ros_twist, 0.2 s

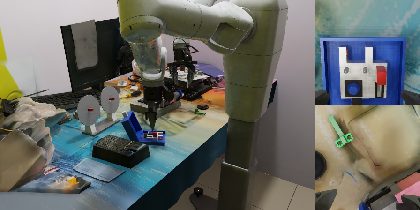R 324 -103 138, -14 10 -98, 57 82 0, 59. L 251 231 64, 0 0 -100, -51 86 0, 62. Camera -335 999 522, 55 -75 -36, -81 -59 -1

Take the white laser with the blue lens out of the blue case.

right_twist: {linear: {x: 0.000, y: 0.000, z: 0.000}, angular: {x: 0.00, y: 0.00, z: 0.00}}
right_gripper: {position: 0.060}
left_twist: {linear: {x: 0.004, y: 0.002, z: 0.000}, angular: {x: 0.01, y: -0.01, z: 0.04}}
left_gripper: {position: 0.064}
